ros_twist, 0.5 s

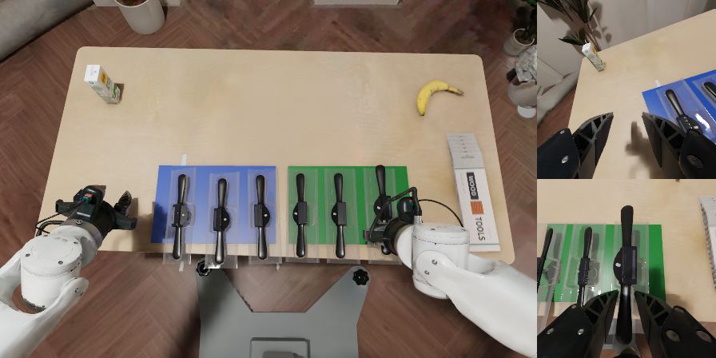R 426 -214 86, 34 2 -94, 5 -100 0, 24. L 455 391 145, 69 7 -72, -15 -96 -24, 42. Camera 293 32 854, 29 3 -96, 7 -100 -1

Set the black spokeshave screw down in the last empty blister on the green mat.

right_twist: {linear: {x: 0.000, y: 0.000, z: 0.000}, angular: {x: 0.00, y: 0.00, z: 0.00}}
right_gripper: {position: 0.000}
left_twist: {linear: {x: -0.008, y: 0.083, z: -0.009}, angular: {x: -0.26, y: 0.25, z: 0.25}}
left_gripper: {position: 0.042}
